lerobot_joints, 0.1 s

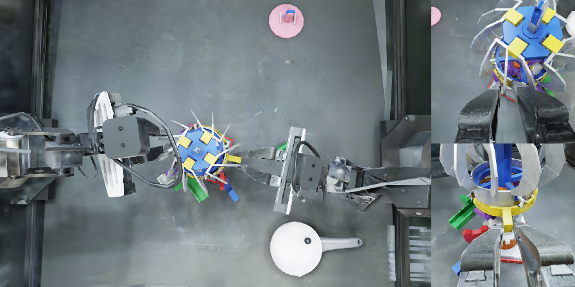R joints 10 -3 55 35 -42 -21, -2 -39 158, 19 94 -28, 98 -20 0, 10. L joints 1 -22 40 17 26 -23, 29 92 215, 13 -72 -69, -98 -18 0, 9. Camera -4 6 721, 6 0 -100, 0 -100 0
{"right_j1.pos": 10.4, "right_j2.pos": -3.0, "right_j3.pos": 55.1, "right_j4.pos": 34.6, "right_j5.pos": -41.6, "right_j6.pos": -20.7, "right_grip.pos": 16, "left_j1.pos": 0.7, "left_j2.pos": -21.9, "left_j3.pos": 40.0, "left_j4.pos": 17.1, "left_j5.pos": 26.3, "left_j6.pos": -22.5, "left_grip.pos": 16}

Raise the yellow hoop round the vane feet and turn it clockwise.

{"right_j1.pos": 11.2, "right_j2.pos": -4.5, "right_j3.pos": 54.4, "right_j4.pos": 36.6, "right_j5.pos": -42.1, "right_j6.pos": -22.4, "right_grip.pos": 0, "left_j1.pos": 0.8, "left_j2.pos": -22.0, "left_j3.pos": 39.7, "left_j4.pos": 17.1, "left_j5.pos": 26.0, "left_j6.pos": -22.1, "left_grip.pos": 14}
